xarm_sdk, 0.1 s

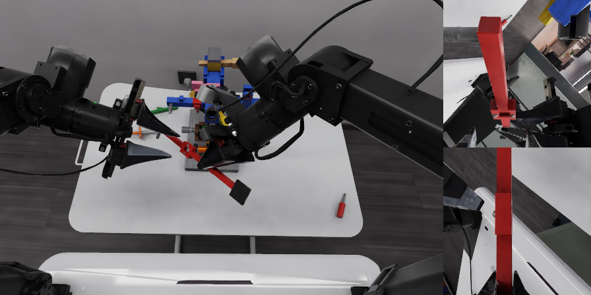R 206 14 266, -21 67 -71, 33 -64 -70, 10. L 241 80 269, -5 -88 -47, 65 -38 66, 38. Camera 0 -1 700, 48 -2 -88, 1 -100 3
right.set_servo_cartesian([206.3, 14.2, 265.9, -135.5, -4.9, 22.7])
right.set_gripper_position(97)
left.set_servo_cartesian([241.5, 79.6, 268.9, 125.5, 36.3, 19.7])
left.set_gripper_position(366)

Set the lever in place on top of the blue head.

right.set_servo_cartesian([206.2, 14.3, 265.9, -135.5, -4.9, 22.7])
right.set_gripper_position(0)
left.set_servo_cartesian([241.4, 67.2, 262.9, 125.1, 36.8, 19.5])
left.set_gripper_position(360)
